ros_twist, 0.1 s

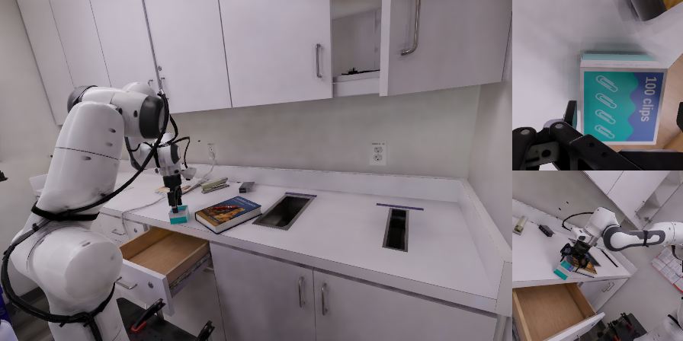R 546 320 58, -2 -1 -100, -82 -57 2, 88. Camera -167 -535 492, 83 49 -27, 48 -87 -10

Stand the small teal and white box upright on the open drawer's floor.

twist: {linear: {x: -0.002, y: 0.000, z: -0.043}, angular: {x: 0.00, y: 0.00, z: 0.00}}
gripper: {position: 0.088}
